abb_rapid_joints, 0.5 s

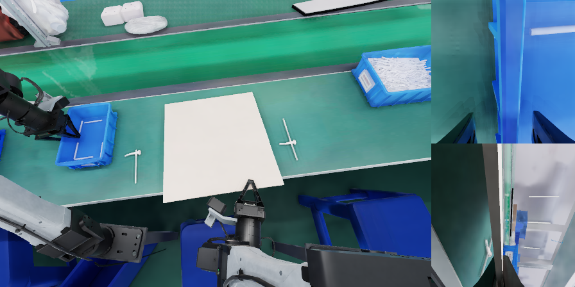R joints 91 117 49 -45 80 20, 162 -60 57, 99 -5 -16, 16 4 99, 3. L joints 39 115 80 -61 7 27, 281 507 29, 0 -15 -99, 21 -97 15, 44. Camera 49 -4 556, 41 8 -91, 9 -100 -5
T_ROB_R: MoveAbsJ [91.1,116.9,48.9,-44.7,80.3,20.4], vmax, fine, tool0;
T_ROB_R: g_MoveTo 3.3;
T_ROB_L: MoveAbsJ [38.6,114.7,80.0,-60.7,7.1,27.0], vmax, fine, tool0;
T_ROB_L: g_MoveTo 44.4;

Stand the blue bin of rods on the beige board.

T_ROB_R: MoveAbsJ [90.9,118.9,49.2,-44.2,80.7,21.7], vmax, fine, tool0;
T_ROB_R: g_MoveTo 0.0;
T_ROB_L: MoveAbsJ [38.7,114.5,80.1,-60.7,7.2,27.1], vmax, fine, tool0;
T_ROB_L: g_MoveTo 44.9;
